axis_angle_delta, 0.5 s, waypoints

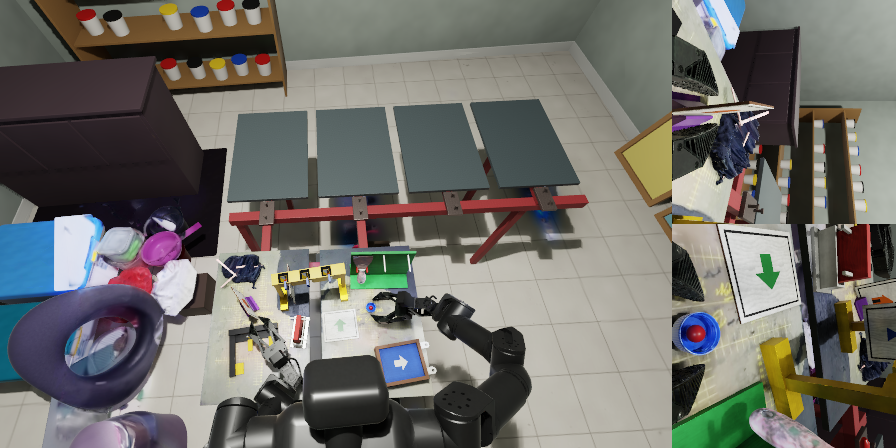R 400 -138 22, 18 80 -57, 98 -22 1, 60. L 355 313 88, 81 58 -3, 58 -81 -1, 27. Camera 66 -2 1351, 48 0 -88, -4 -100 -2

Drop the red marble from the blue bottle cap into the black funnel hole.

right position: 0.1 0.4 -0.9; rotation: -0.65 0.68 -0.33 0.2; gripper: 6.0
left position: 0.2 -0.2 0.4; rotation: -0.07 -0.97 -0.25 0.7; gripper: 2.8
